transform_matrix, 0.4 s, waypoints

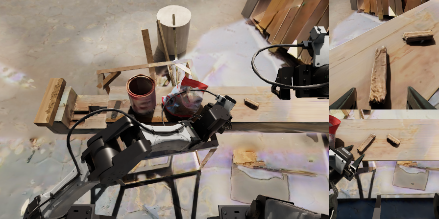R 272 -341 318, 46 -1 -89, 0 -100 1, 98. L 366 -244 48, 71 -56 -43, -62 -78 -2, 50. Camera -10 -30 703, 50 1 -87, 0 -100 -1
right matrix: 0.888 0.002 0.459 0.272 0.005 -1.000 -0.005 -0.341 0.459 0.007 -0.888 0.318; gripper: 0.098
left matrix: 0.328 -0.624 0.709 0.366 -0.280 -0.781 -0.558 -0.244 0.902 -0.016 -0.431 0.048; gripper: 0.050

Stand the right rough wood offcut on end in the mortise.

left matrix: 0.333 -0.614 0.716 0.382 -0.274 -0.789 -0.550 -0.253 0.902 -0.014 -0.431 0.017; gripper: 0.048
